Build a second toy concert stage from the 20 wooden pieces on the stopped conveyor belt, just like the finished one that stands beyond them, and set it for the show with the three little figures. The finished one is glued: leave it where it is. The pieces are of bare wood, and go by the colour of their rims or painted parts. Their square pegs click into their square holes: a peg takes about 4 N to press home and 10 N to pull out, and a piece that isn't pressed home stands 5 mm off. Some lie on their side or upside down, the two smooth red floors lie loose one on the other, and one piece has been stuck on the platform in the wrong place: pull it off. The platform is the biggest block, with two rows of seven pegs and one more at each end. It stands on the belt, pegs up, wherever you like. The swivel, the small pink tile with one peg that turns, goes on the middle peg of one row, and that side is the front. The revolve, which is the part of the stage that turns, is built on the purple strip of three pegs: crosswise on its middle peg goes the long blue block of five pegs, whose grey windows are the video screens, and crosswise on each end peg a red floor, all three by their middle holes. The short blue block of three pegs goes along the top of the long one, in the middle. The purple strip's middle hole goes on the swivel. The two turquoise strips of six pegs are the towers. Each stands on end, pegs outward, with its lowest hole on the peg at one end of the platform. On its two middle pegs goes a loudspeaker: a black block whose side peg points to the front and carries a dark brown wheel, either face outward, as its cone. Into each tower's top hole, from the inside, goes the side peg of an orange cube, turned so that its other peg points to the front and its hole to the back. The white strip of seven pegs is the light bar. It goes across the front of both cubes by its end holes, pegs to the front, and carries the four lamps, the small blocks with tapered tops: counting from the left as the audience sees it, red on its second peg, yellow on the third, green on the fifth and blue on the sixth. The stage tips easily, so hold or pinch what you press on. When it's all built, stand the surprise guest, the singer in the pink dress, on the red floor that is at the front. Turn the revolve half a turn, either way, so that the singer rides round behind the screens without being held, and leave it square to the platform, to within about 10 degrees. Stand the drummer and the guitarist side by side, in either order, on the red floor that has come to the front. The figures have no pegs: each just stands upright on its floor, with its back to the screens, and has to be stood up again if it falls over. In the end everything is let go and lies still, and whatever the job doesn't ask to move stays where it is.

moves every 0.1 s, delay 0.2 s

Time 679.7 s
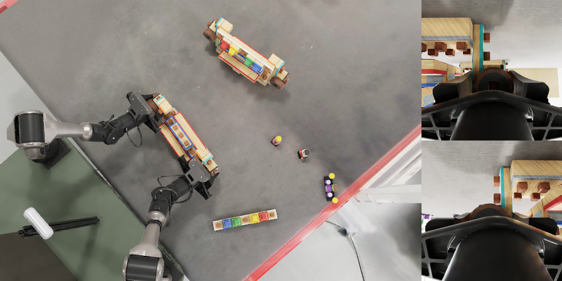C582 R500852276562563547438502579058 L455851332566549557435499576059

L494499506
L494499505
R498500500 L494499505
R498500500 L494499505
R498500500 L494499505
